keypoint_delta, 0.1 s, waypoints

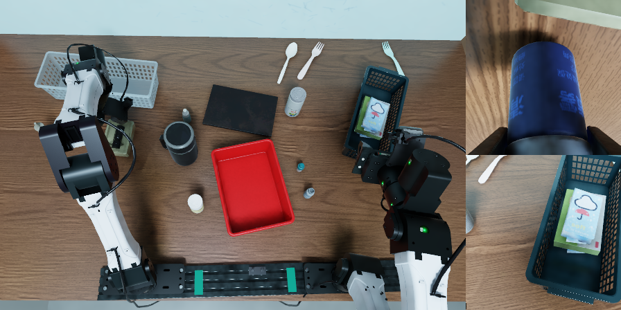R 340 656 267, 12 54 83, 99 1 -15, 83. L -403 824 423, -51 86 -3, 10 2 -99, 41. Camera 891, 2 93 36, 100 -2 0

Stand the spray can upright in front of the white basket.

R500500500505500500496500500 L500506497496495502497499481
